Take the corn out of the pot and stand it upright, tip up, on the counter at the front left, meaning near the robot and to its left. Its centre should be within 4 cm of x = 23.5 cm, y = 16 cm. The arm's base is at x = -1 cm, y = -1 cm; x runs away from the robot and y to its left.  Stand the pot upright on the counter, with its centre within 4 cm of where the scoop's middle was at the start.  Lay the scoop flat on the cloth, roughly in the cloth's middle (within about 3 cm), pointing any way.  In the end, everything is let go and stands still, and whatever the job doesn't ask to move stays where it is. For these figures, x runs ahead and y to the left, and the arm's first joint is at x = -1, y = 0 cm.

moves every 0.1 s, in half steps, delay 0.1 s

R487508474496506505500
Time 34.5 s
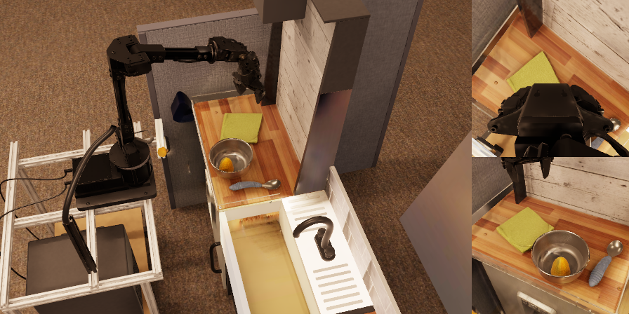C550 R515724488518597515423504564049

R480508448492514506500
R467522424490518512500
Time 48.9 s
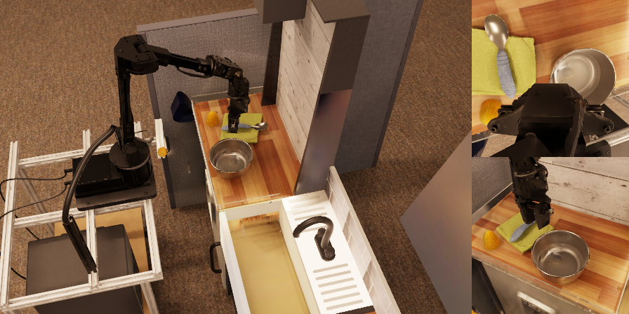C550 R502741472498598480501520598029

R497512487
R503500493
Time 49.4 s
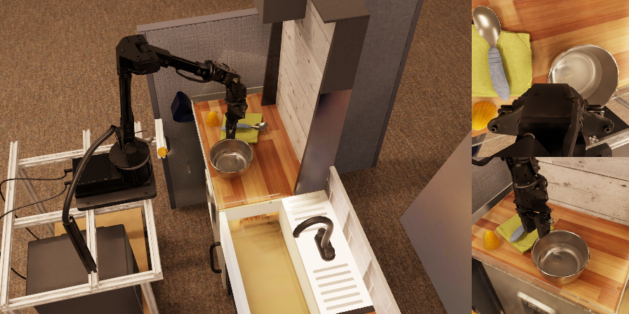C550 R501744471497598478501522598029

R501500496
hold
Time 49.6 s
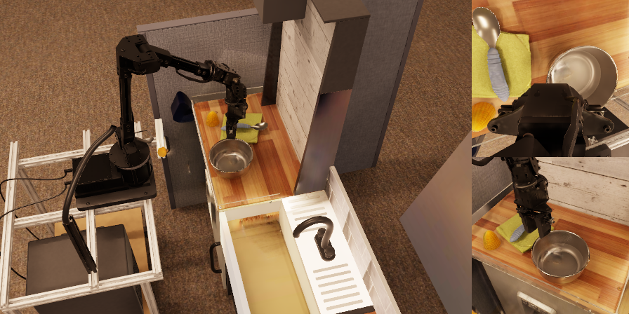C550 R501744471498598478501522598029

hold
R501522493
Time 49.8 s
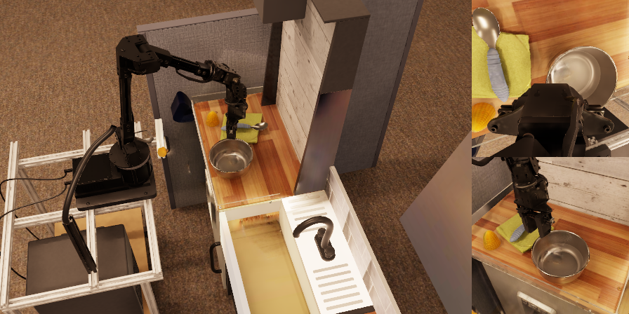C550 R501744471498598478501522598029

R500544490
R496548489
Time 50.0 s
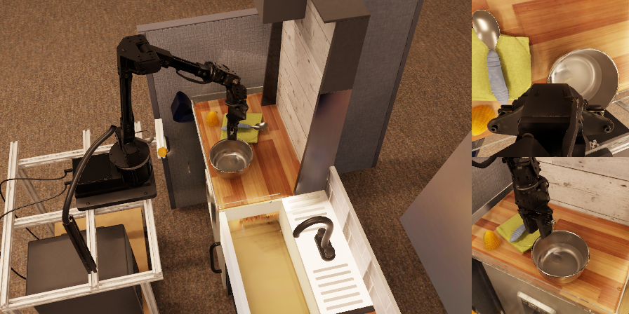C550 R502746470499598478501522598029

R496540489
R498522493
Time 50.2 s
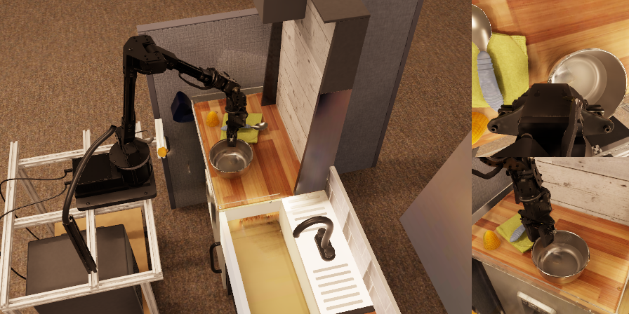C550 R502751469499598478501522598029

R498508496
R498500499499500502472
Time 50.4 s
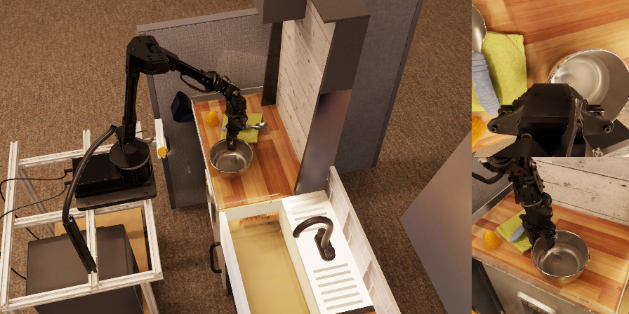C550 R501753469498597478501522597029

R500500500499500502472
R500500500500500500485
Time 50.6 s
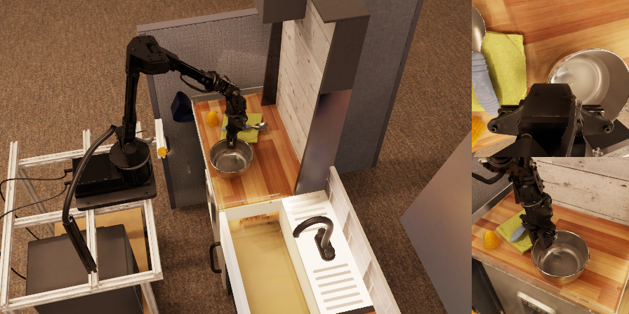C550 R501753469498597478501522597010

hold
hold
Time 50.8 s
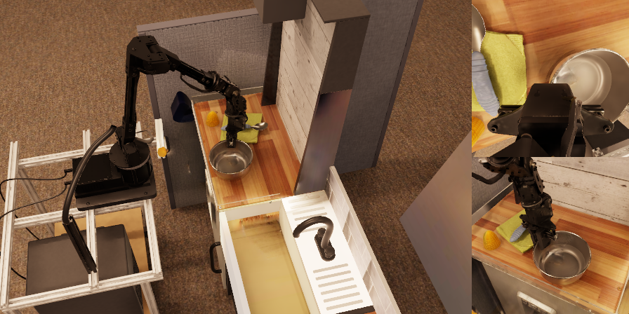C550 R501753469498597478501522597005

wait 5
R503468503
R506434505504500498496
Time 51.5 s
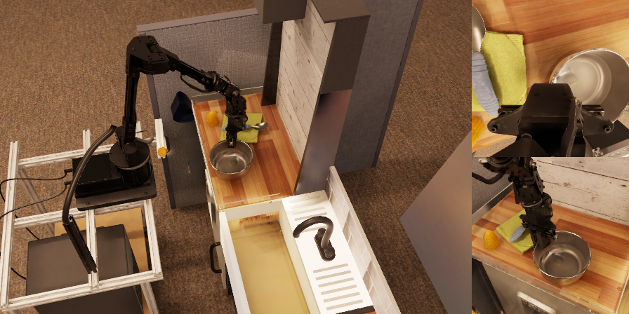C550 R501753469498597477501523597005

R532438477503498500496
R563452451501496496496
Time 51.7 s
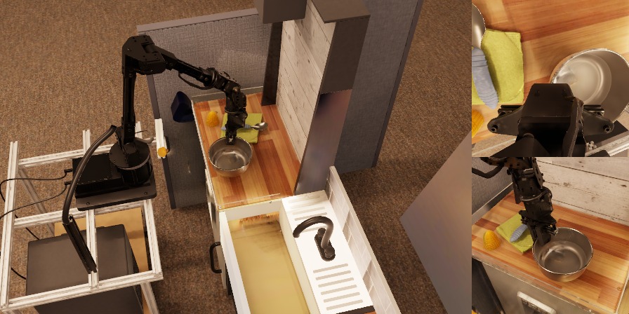C550 R502747468498597476499524597005

R571500434500500497496
R570536436501500498496
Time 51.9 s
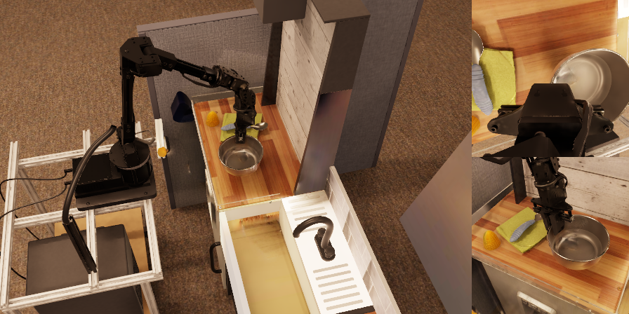C550 R509743463500597477498523597005

R533554460
R505554481499504502496
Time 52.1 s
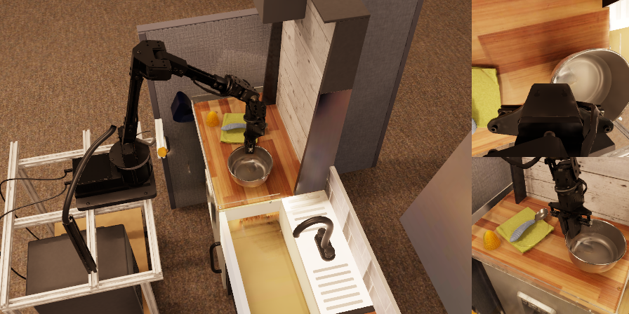C550 R514748457498597478498522597005

R494532498
R496508502
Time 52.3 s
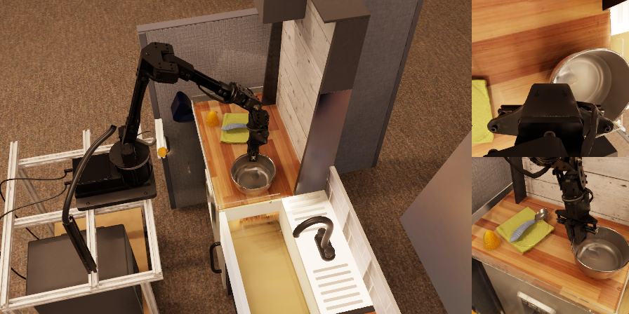C550 R515752456498597478499522597005

R500500503501498498522
R500500503501498498522
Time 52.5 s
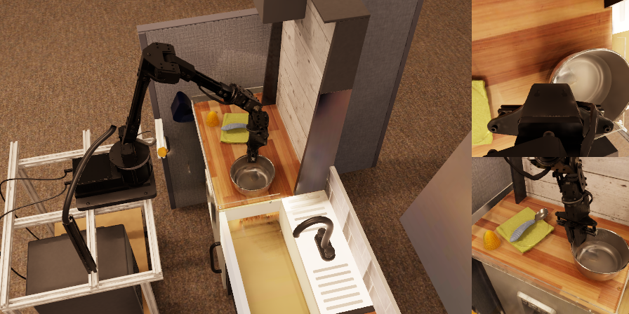C550 R515753456498597478499522597010

R499500502500500500516
hold
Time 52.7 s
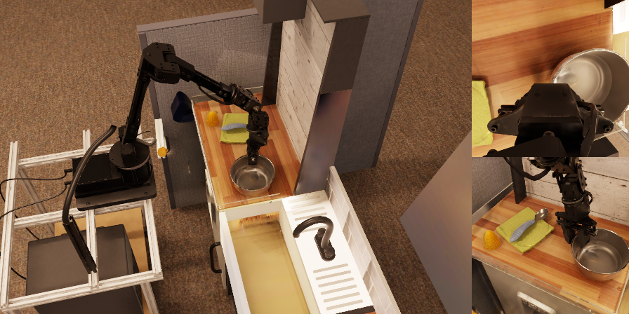C550 R515753456498597478499522597024

hold
hold
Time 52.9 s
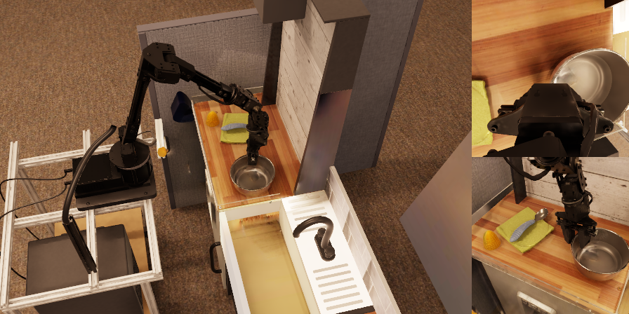C550 R515753456498597478499522597025

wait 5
R503472513503498500500
R505442525504496498500
R491418524503496497524
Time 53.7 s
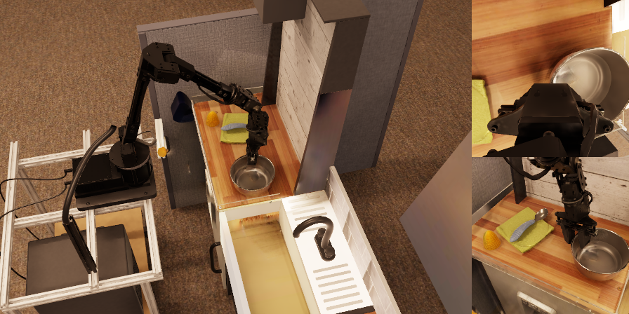C550 R515751455498597477499523597025

R481404523504498495524
R469428519504498498514
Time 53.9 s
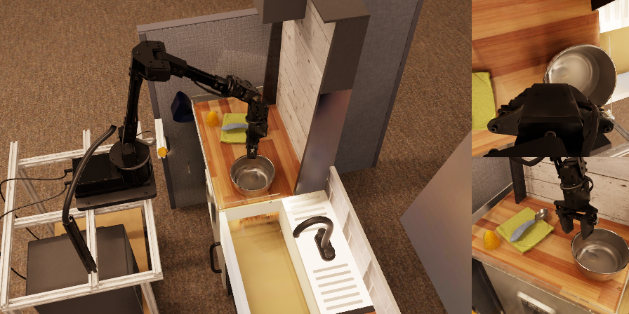C550 R514743456498597476499524597041

R466454511503498500500
R477480507
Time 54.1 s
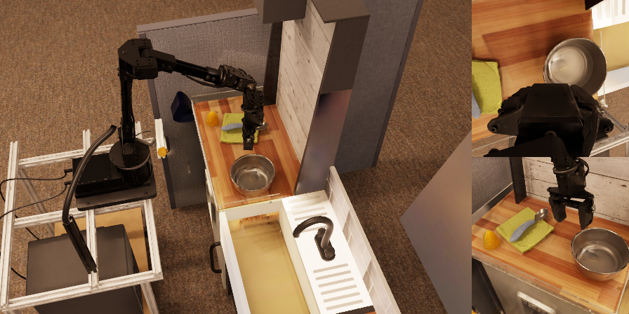C550 R511736457500597477499523597049

R489494507
R497500507
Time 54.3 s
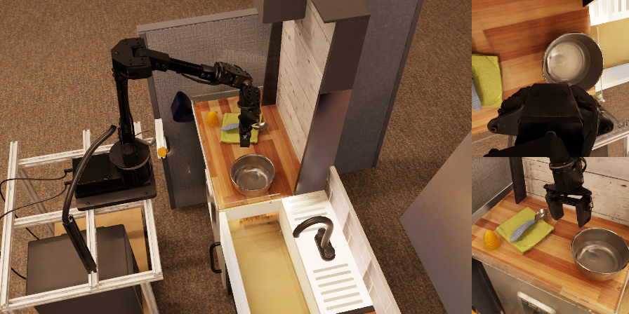C550 R510734457500597477499523597049

R497500507
R497500507
R497498507
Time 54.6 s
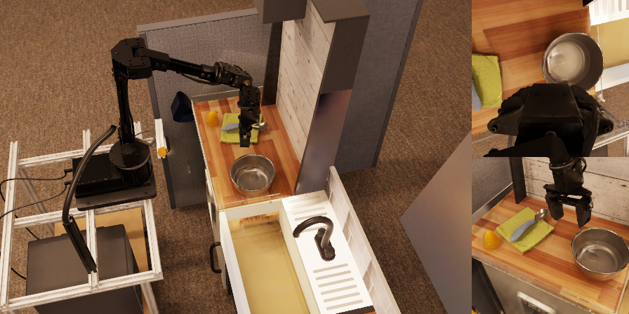C550 R510734457500597477499523597049

R496500505
hold
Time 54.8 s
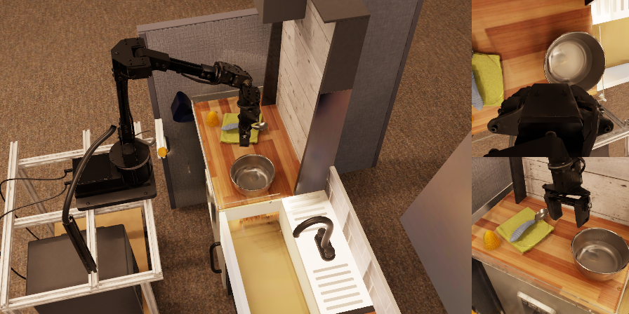C550 R510734458500597477499523597049

hold
hold
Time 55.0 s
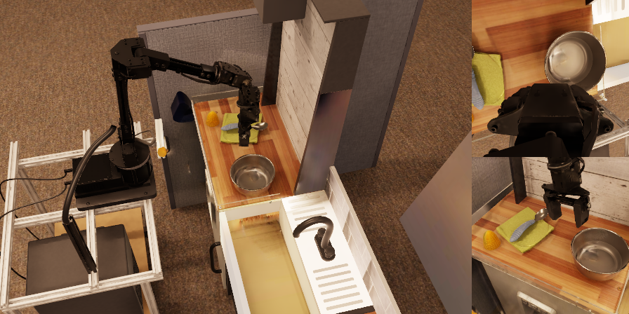C550 R509734458500597478499522597049

hold
hold
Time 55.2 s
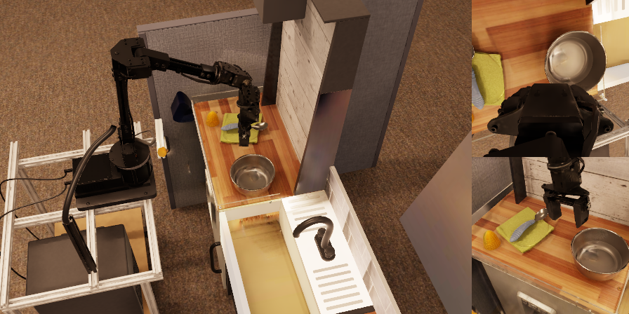C550 R509734458500597478499522597049

hold
hold
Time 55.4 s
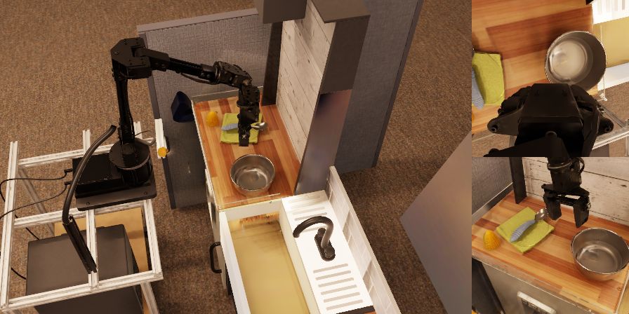C550 R509734458500597478499522597049

hold
hold
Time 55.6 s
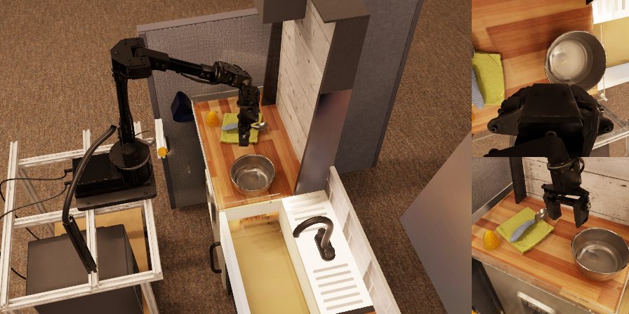C550 R509734458500597478499522597049

hold
hold
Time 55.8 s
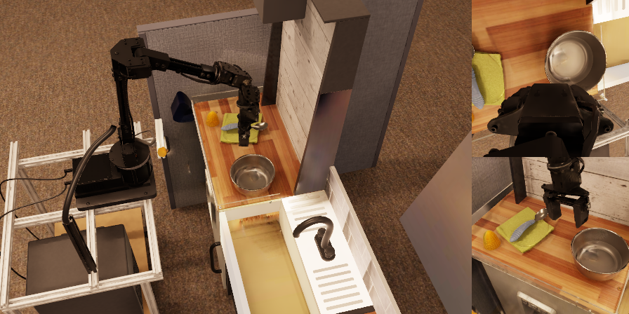C550 R509734458500598478499522598049

hold
hold
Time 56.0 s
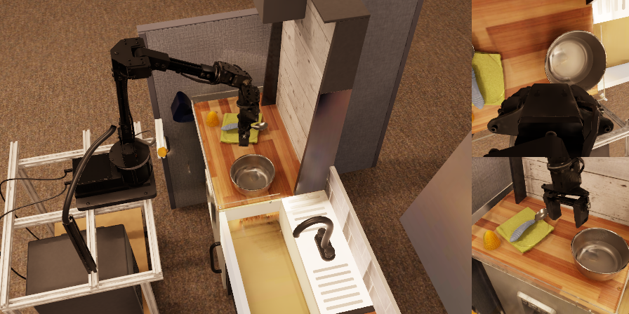C550 R509734458500598478499522598049

done
